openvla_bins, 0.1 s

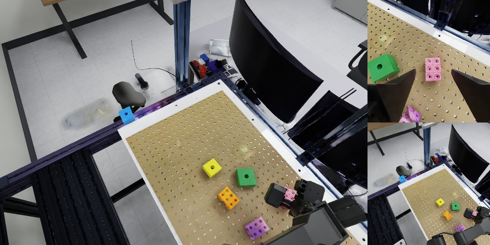R 352 247 644, 24 2 97, 89 39 -23, 74. Camera 754, 0 -51 -86

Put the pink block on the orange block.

128 128 128 128 128 128 219
